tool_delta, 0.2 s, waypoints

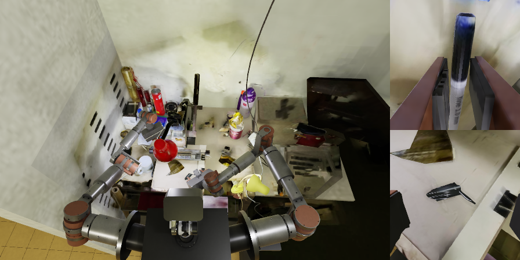R -25 1173 502, -37 73 58, 85 0 53, 71. L -282 1327 837, 19 98 -1, 88 -17 44, 14. Camera 1373, -2 82 57, 100 2 0

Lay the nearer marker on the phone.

R500500500500500500501 L504478495503498517495
